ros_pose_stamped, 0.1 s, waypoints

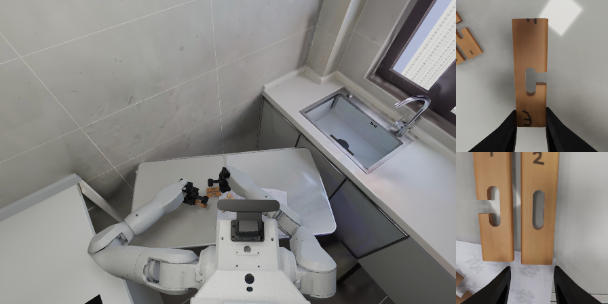R 554 117 15, -2 18 -98, 99 11 0, 41. L 432 282 109, 4 -5 -100, -94 32 -5, 27. Camera -110 38 1445, 55 3 -83, 2 -100 -2
right_pose: {position: {x: 0.5541, y: 0.1165, z: 0.0152}, orientation: {x: -0.664, y: -0.742, z: -0.059, w: 0.068}}
right_gripper: {position: 0.0410}
left_pose: {position: {x: 0.4323, y: 0.2821, z: 0.1087}, orientation: {x: -0.580, y: 0.814, z: -0.031, w: 0.001}}
left_gripper: {position: 0.0270}

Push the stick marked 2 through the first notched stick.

right_pose: {position: {x: 0.5523, y: 0.1283, z: 0.0149}, orientation: {x: -0.670, y: -0.736, z: -0.066, w: 0.070}}
right_gripper: {position: 0.0423}
left_pose: {position: {x: 0.4323, y: 0.2816, z: 0.1088}, orientation: {x: -0.583, y: 0.811, z: -0.034, w: 0.000}}
left_gripper: {position: 0.0000}
